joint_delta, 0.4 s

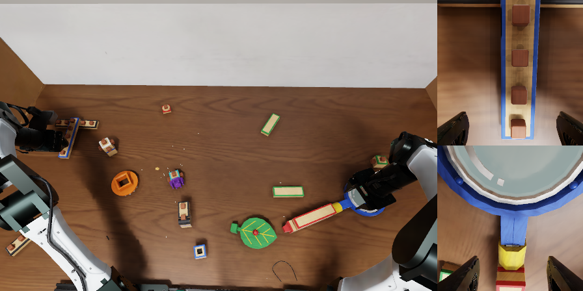R joints -27 107 75 -68 -9 38, 272 -367 68, -8 22 -97, -92 -40 -1, 48. L joints 41 143 128 -58 15 40, 441 588 58, 37 0 -93, -1 -100 -1, 63. Camera 54 4 754, 49 3 -87, 3 -100 -2

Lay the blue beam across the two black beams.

R502494499502501501501 L498501500500500500501
